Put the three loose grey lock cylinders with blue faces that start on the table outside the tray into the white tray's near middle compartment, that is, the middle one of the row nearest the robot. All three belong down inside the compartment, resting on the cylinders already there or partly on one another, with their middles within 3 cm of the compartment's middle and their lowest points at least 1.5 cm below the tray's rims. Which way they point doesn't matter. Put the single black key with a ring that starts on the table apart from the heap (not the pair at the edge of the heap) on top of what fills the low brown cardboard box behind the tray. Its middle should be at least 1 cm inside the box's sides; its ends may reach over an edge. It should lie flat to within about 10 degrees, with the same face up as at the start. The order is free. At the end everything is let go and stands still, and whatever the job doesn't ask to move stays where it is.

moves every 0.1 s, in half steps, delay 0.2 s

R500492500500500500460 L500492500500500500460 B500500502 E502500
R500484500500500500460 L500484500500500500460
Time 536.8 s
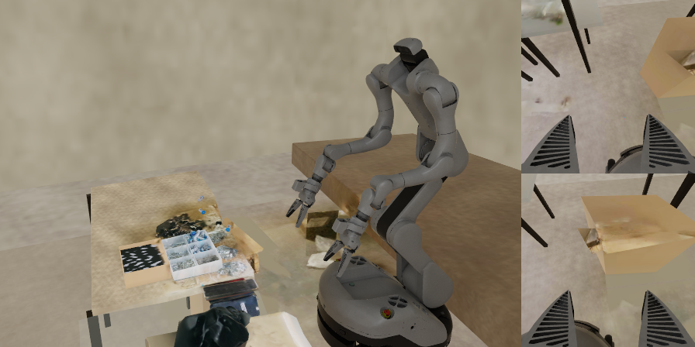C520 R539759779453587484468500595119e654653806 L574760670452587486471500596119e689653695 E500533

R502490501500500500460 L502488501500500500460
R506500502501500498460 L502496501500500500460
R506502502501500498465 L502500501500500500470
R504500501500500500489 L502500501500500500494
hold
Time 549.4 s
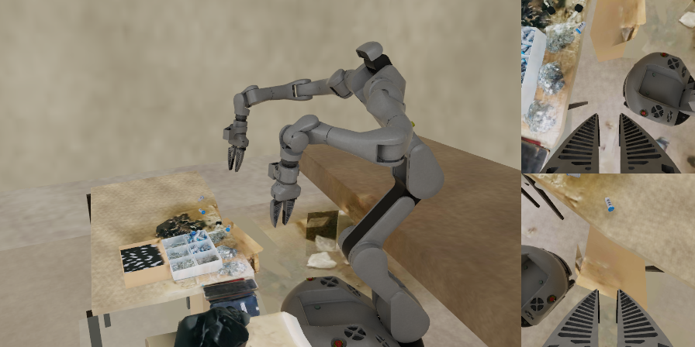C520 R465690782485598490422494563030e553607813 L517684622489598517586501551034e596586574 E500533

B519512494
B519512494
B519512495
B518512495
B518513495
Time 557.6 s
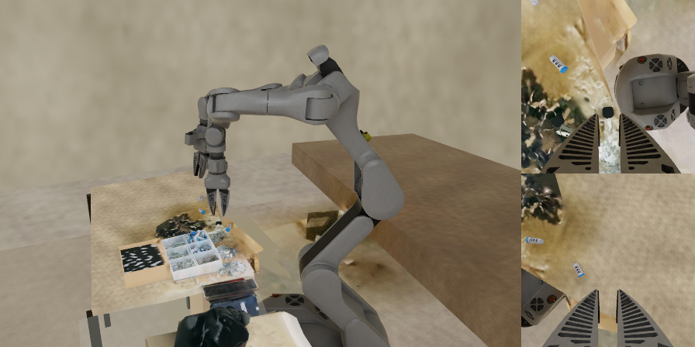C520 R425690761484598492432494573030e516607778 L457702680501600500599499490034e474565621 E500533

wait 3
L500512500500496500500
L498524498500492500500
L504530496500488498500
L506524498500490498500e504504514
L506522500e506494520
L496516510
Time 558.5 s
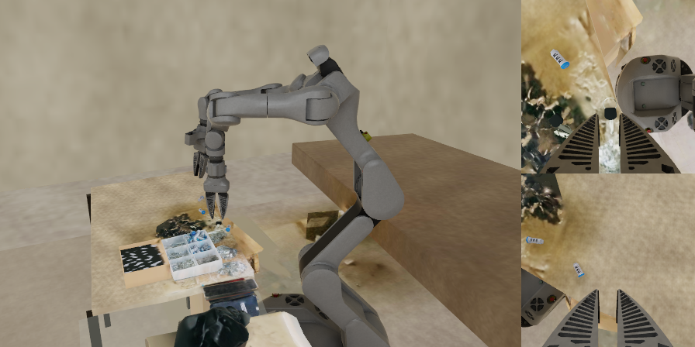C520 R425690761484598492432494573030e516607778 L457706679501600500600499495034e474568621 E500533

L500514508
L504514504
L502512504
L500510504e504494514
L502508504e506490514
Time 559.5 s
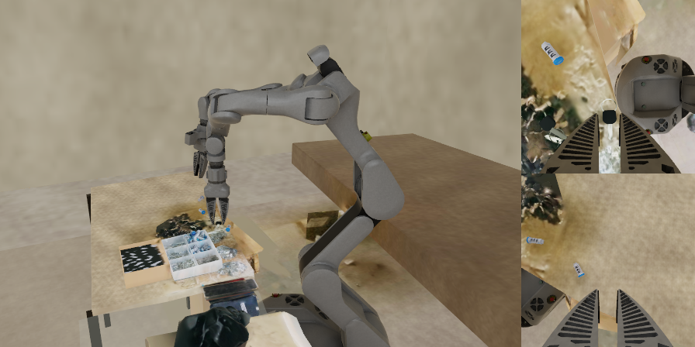C520 R425689761483598492432494573030e516606778 L456711679501600500600499496034e475567626 E500533

L502504504502500500490
L500504504502500500490
L498500502502500502490
L500500502500500500490
L506500502500500498495e502498506
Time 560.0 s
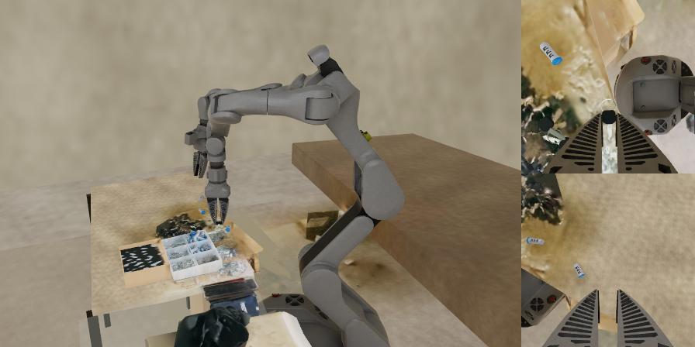C520 R425689760483598492432494573030e516606778 L457711679501600500600499496022e475567626 E500533

L502500502500500500495
L502488502500500500495
L504476504502500500505
L504468504
L502480500
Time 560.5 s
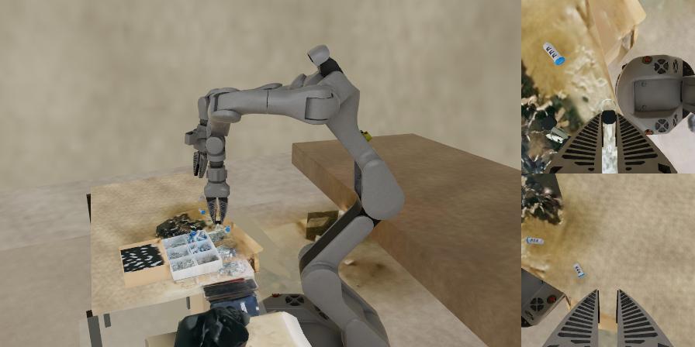C520 R425689760483598492432494573030e516606778 L457710679500600500600500496021e476566626 E500533

L502480500
L506474500e506472506
L504470500e506466506
L498480504
L502492506
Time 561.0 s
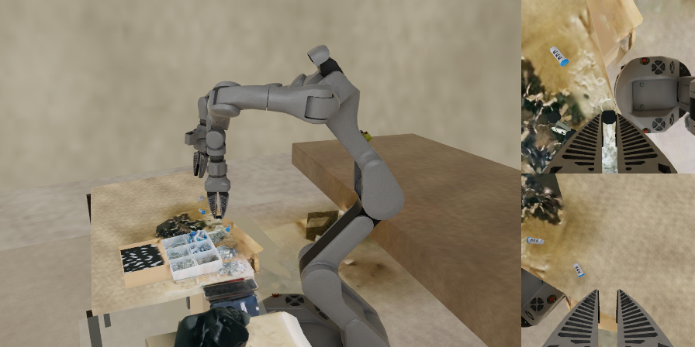C520 R425689760483598492432494573030e516606778 L457703679500600500600500497021e476560625 E500533

L506500504
L506500504
L506500504
L506500504
L506500504
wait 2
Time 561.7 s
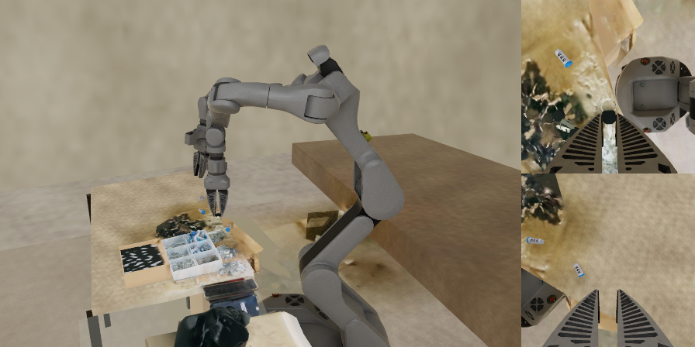C520 R425689760483598492432494573030e516606778 L457702679500600501600500496021e476558625 E500533

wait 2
L480498496500496500500e498502496
L428490473502482500500e490508476
L359482431504462502500e482516446
L313480368504444502500e479524422
L304482304502430502500e481528406
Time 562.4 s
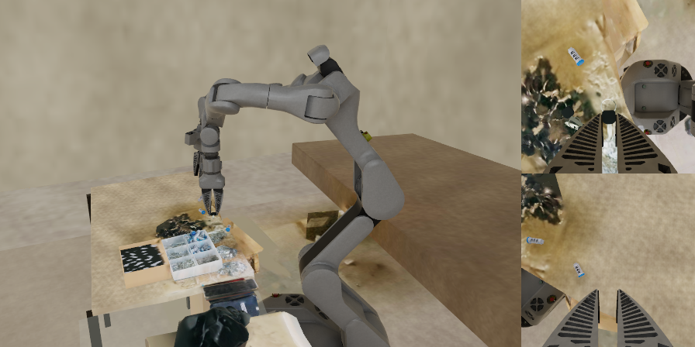C520 R425689761483598492432494573030e516606778 L448700677500600502600500504021e476559622 E500533

L324486247498422500500e487532400
L368490213496422496500e493534400
L422496215496428494500e501532410
L468502260496442494500e505524426
L493504342496462496500e504516452
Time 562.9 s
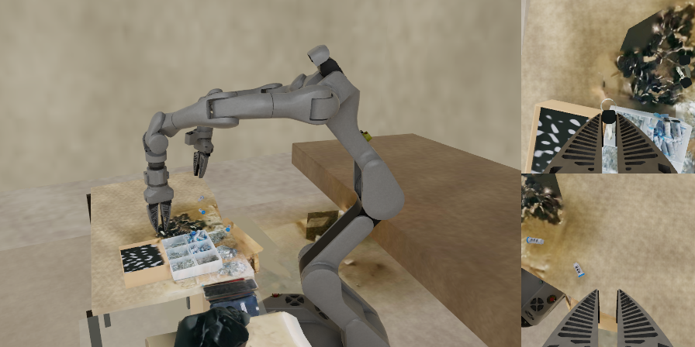C520 R425689761483598492432494573030e516606778 L406694624498600503581500559021e472565601 E500533

L505506430498482498500e502508478
L506504478
L504502488
L502502492
L502502492
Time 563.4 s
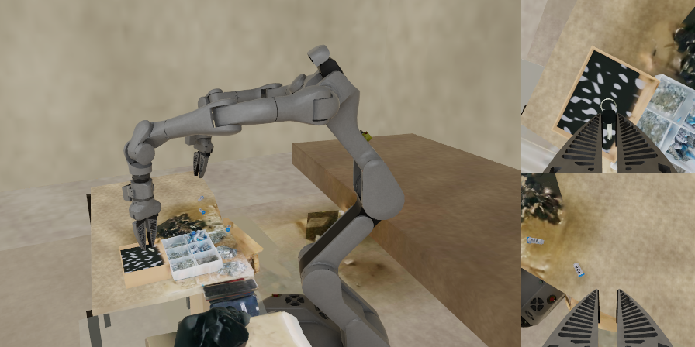C520 R425689760483598492432494573030e516606778 L403694598500600501566499576021e473568592 E500533

L502502492
L502502494
L500502496
L500502496
hold
hold
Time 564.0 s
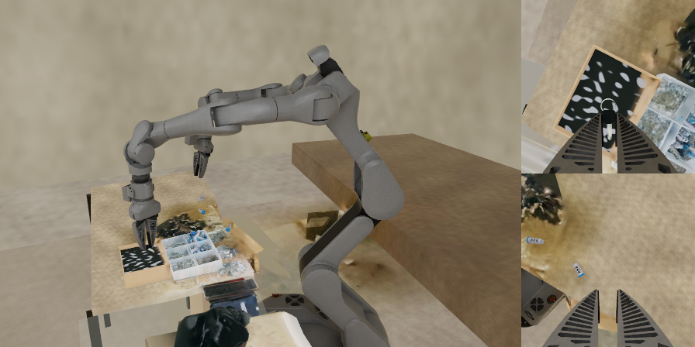C520 R425689760483598492432494573030e516606778 L403694597500600501565499576021e473568592 E500533

hold
L502512500
L500520500
L498522500
L496518502
L496516502
L496514502
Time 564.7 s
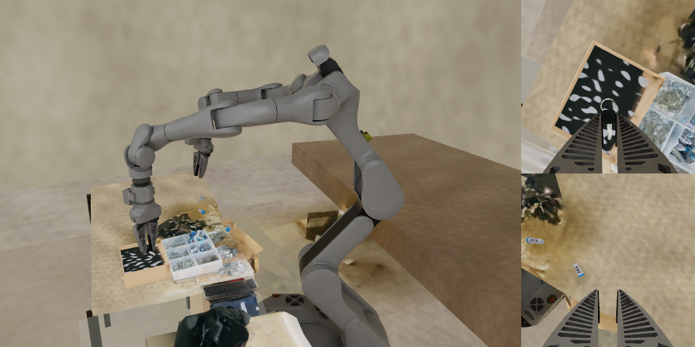C520 R425689760483598492432494573030e516606778 L404698597500600501565499576021e473570592 E500533

L496510502
L496506500
L496504500
L496502500500502500514e498498512
L496502500500502500511e498498512
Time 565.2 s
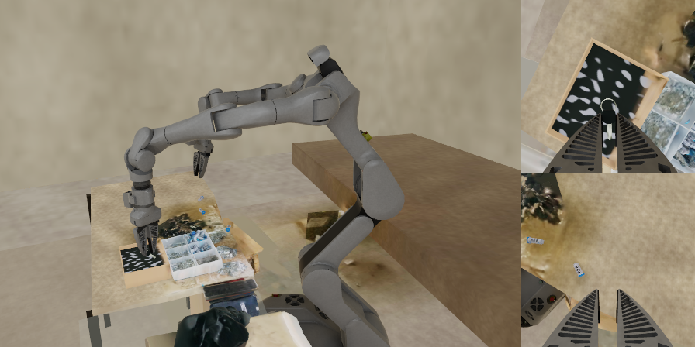C520 R425689760483598492432494573030e516606778 L404700597500600501565499576021e472572594 E500533

L490496508502500502506
L498500506
hold
hold
L502492498
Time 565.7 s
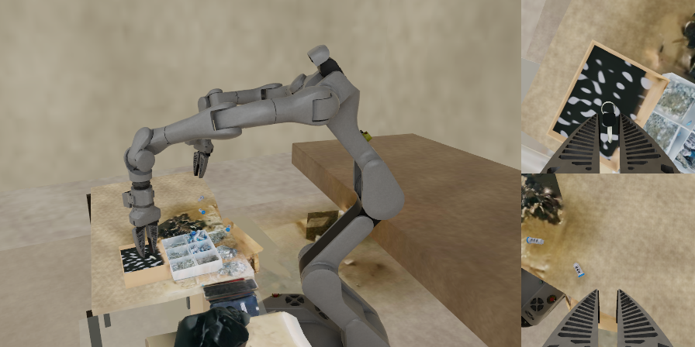C520 R425689760483598492432494573030e516606778 L403700597500600501565499576032e472572595 E500533

L498480500
L498472498
L502470498
L502470498
L500482498
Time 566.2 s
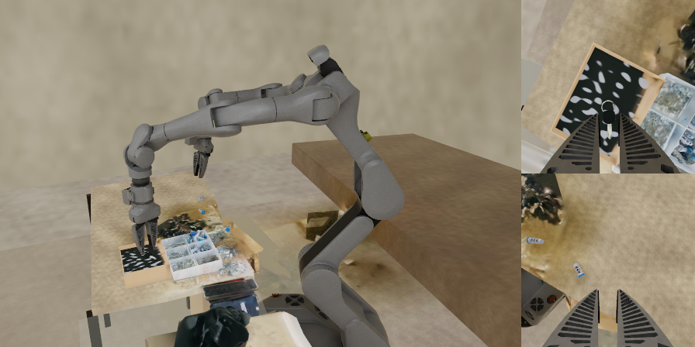C520 R425689760483598492432494573030e516606778 L403696597500600501565499576032e472569594 E500533

L500494498
hold
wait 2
L500492480498500500500e502492490
L497472434492496504500e508474470
L495446372486490508500e518450442
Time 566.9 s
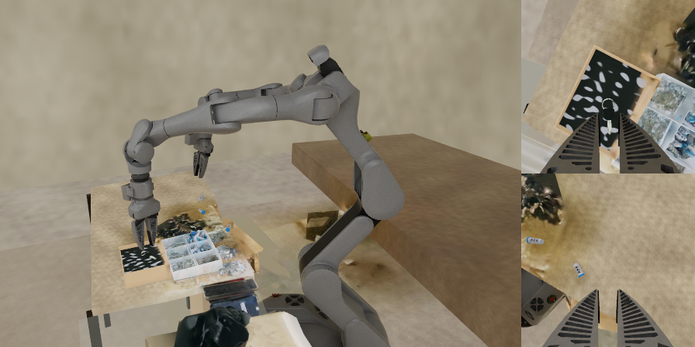C520 R425689760483598492432494573030e516606778 L403693597500600501565499576032e473566591 E500533

L507424324486482510500e533430418
L533418298488476508500e551420400
L563422304492474508500e571420390
L597444335500470506500e587428387
L619468381508470502500e597444393
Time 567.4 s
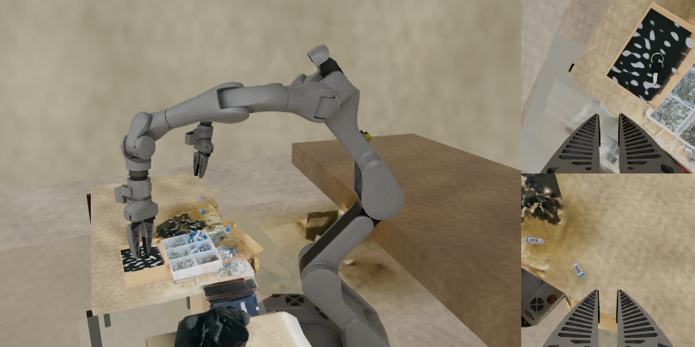C520 R425690761484598492432494573030e516607778 L412679553497599488552512584032e483552572 E500533

L622492431516472502500e599464405
L614512477518478500500e591480423
L580514509518484502500e572492442
L546510518514490502500e544498466
L512502510506496502500e520500486
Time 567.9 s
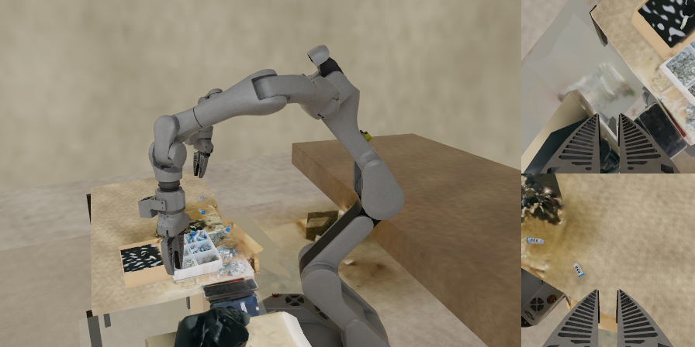C520 R425690760484598492432494573030e516607778 L441678535501600497533503594032e502543552 E500533

L496498504
hold
hold
hold
R500502496500498500500e498500500
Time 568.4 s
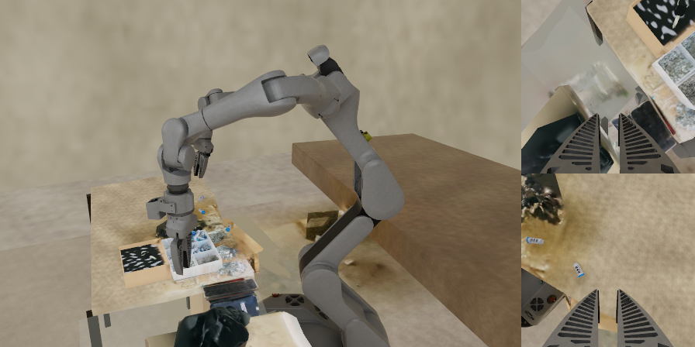C520 R425690760484598492432494573030e516606778 L445679537500600501530499595032e507543548 E500533

R498506486500494498500e492498498
R496510470498490498500e486496494
R488508456498486498500e480494492
R490514446498482498500e474492490
R486510438498478498500e470486490
R486510438500476498500e466482488
R484502438502476500500e464476488
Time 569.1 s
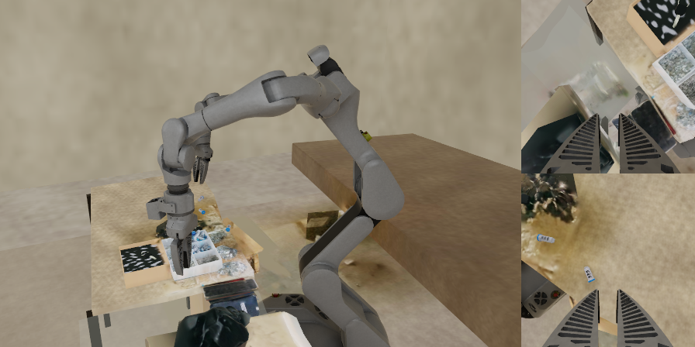C520 R427695752489599491424498565030e512605777 L445679537500600501530499595032e507543548 E500533

R486500444502476500500e466472490
R488500452504474500500e466468490
R488498466504476500500e468464490
R490494476506478500500e470462492
R490490488508480500500e472460492
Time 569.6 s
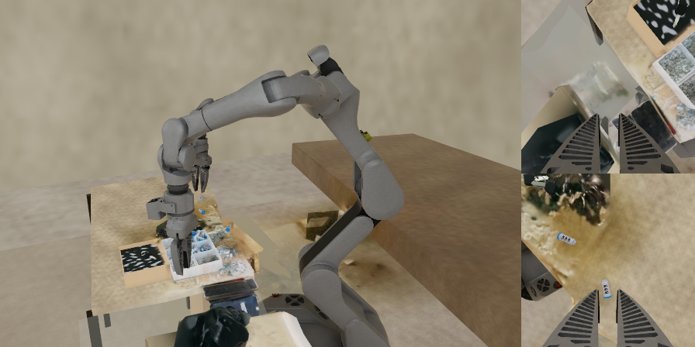C520 R429701739497600493411500545030e504599774 L445679537500600501530499595032e507543548 E500533

R492490494506484500500e476460494
R490488500506486500500e482464496
R490488506506490500500e486470496
R494490504504492500500e490476498
R494492502e496484500
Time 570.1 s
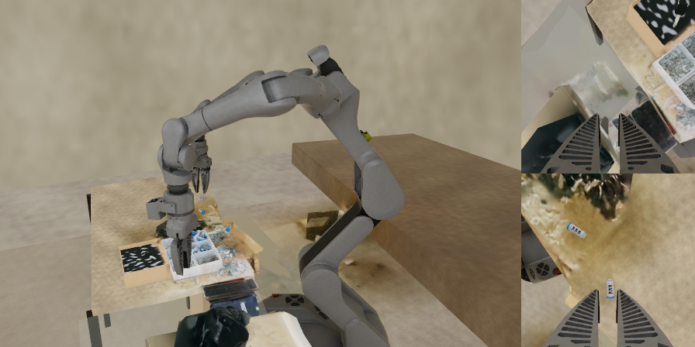C520 R431702740500600499406500534030e500591773 L445679537500600501530499595032e507543548 E500533

R492494498e498492500
R496498496
R498500496
R500500496
R500500496
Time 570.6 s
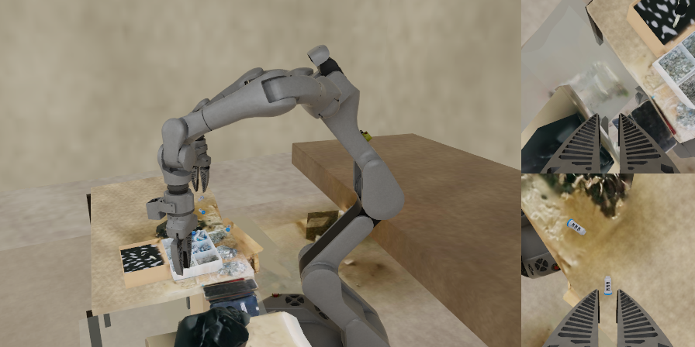C520 R430701741500600501405499531030e499589773 L445679537500600501530499595032e507543548 E500533

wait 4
R498512496
R498522492500498500500
R500524492
R502526496
R502528498
R504520498
R502516498
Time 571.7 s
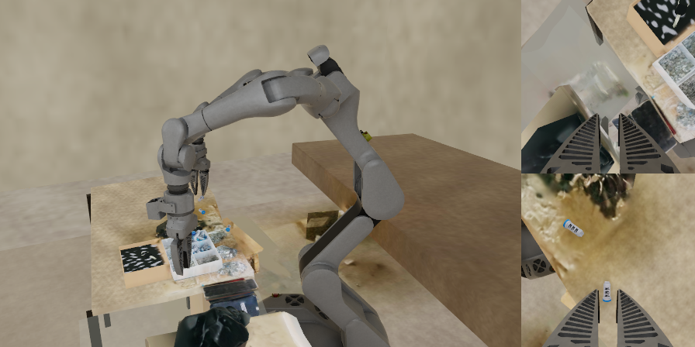C520 R429705740499600501405499530030e498590772 L445679537500600501530499595032e507543548 E500533

R500516500
R502516500
R502512498
R502508498
R502506498
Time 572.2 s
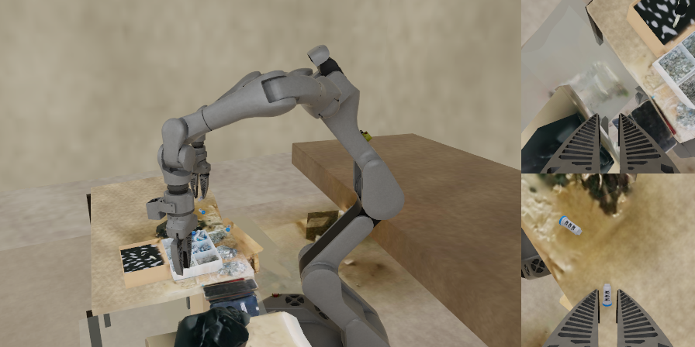C520 R429709740499600501405499530030e497592771 L445679537500600501530499595032e507543548 E500533

R502504500500498500495
R502502500500498500495
R502502500500500500490
R500502502500500500490
R500502502500500500490
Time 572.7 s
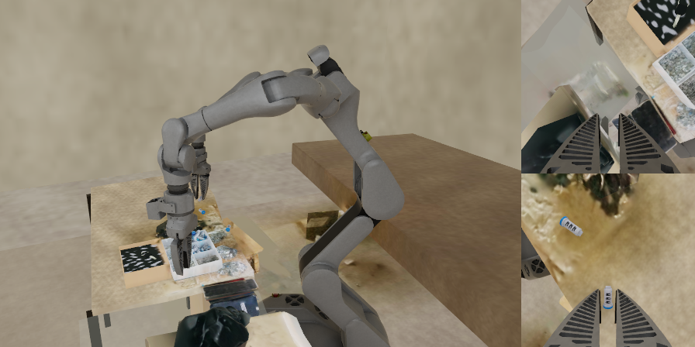C520 R429709739499600500404499530023e497593771 L445679537500600501530499595032e507543548 E500533

R500502502500500500492
R500500502500500500493
R500500502500500500494
R500500502500500500495
R500500500500500500505
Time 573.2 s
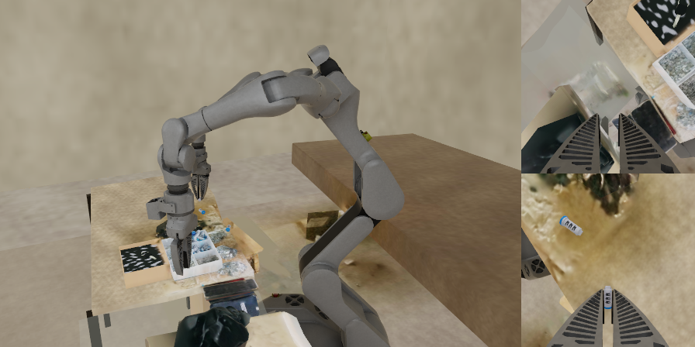C520 R429709740499600500405499530013e498592771 L445679537500600501530499595032e507543548 E500533

R500488500
R500476500
R496468502
R496468504
R498468504
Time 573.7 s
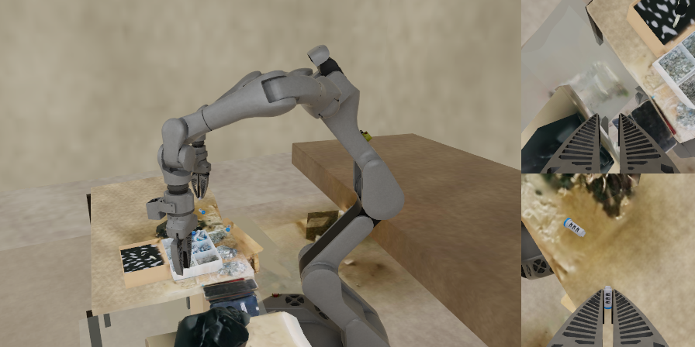C520 R430707739500600500404500529013e498592772 L445679537500600501530499595032e507543548 E500533

R498466504
R496478506
R496490506
R500498506
R500498504
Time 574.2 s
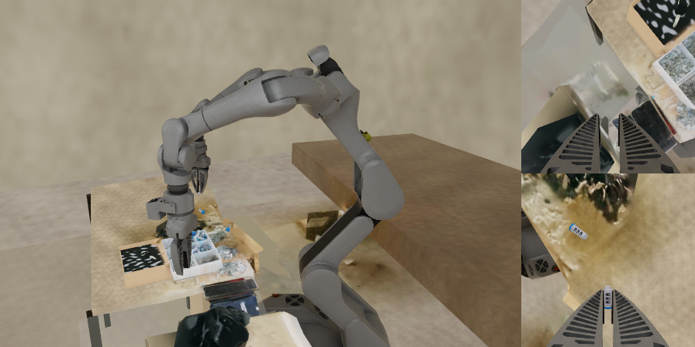C520 R429701739499600500404500529013e498589773 L445679537500600501530499595032e507543548 E500533

R500498504
R500498504
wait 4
R496500494502498500500e494500496
R486500476502494500500e482502484
R474498448502488502500e466502470
R465496420502482502500e454504454
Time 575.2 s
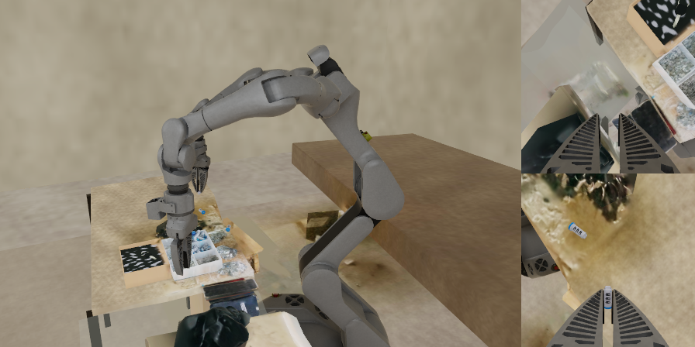C520 R428700738499600501404499528013e496589770 L445679537500600501530499595032e507543548 E500533

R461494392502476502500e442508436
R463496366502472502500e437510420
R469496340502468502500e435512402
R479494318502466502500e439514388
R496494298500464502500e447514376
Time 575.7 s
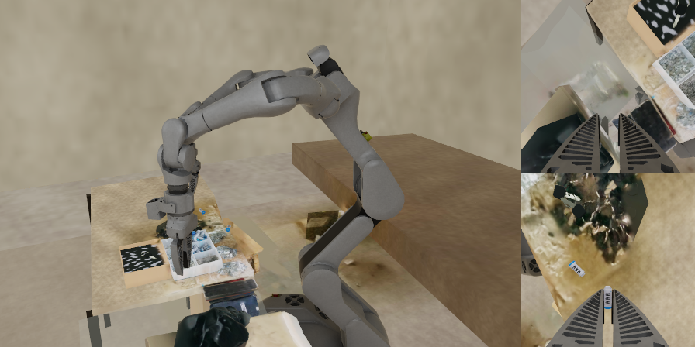C520 R419698714496600503401496511013e485589757 L445679537500600501530499595032e507543548 E500533

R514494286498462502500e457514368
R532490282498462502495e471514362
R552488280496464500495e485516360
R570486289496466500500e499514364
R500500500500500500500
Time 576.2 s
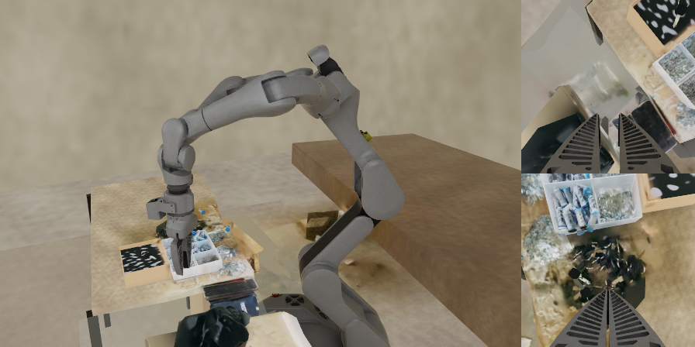C520 R420695665493600501402493480000e474592728 L445679537500600501530499595032e507543548 E500533

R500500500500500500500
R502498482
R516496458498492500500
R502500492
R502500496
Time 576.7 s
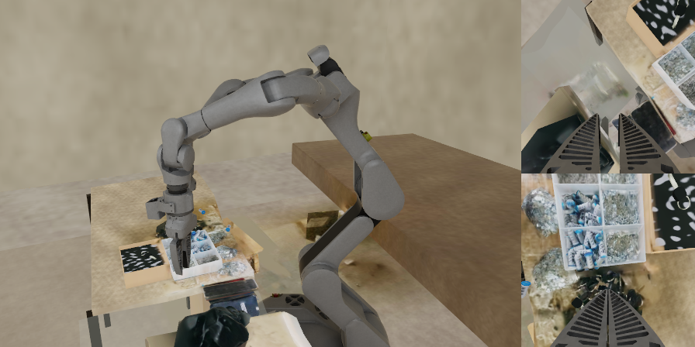C520 R424694650492600500404492472000e474593717 L445679538500600501531499595032e506543549 E500533

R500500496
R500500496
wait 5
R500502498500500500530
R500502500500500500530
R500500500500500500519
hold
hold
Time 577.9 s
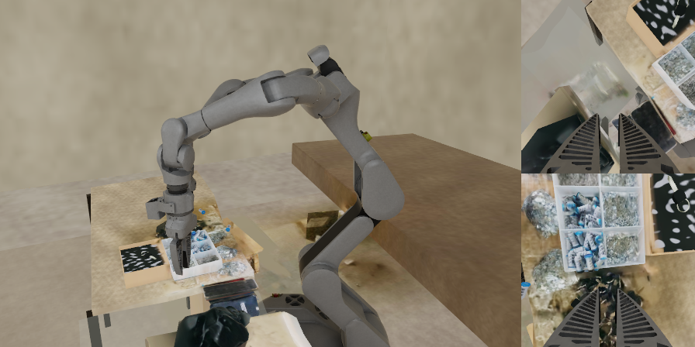C520 R424694650492600499404492472027e474593717 L445679538500600501531499595032e506543548 E500533

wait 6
R492506530502506498500e498496516
R474518606502520496500e498484558
R459528688502536492500e502470608
R459524728500546492500e511462630
R473514706496548494500e521462620
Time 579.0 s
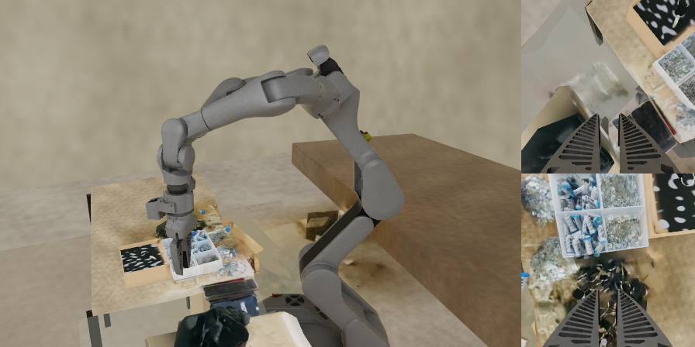C520 R422697663495600501402495480029e474592723 L445679537500600501531499595032e507543548 E500533

R487502638496534496500e522472582
R492494558498514500500e510488534
R498496510
hold
hold
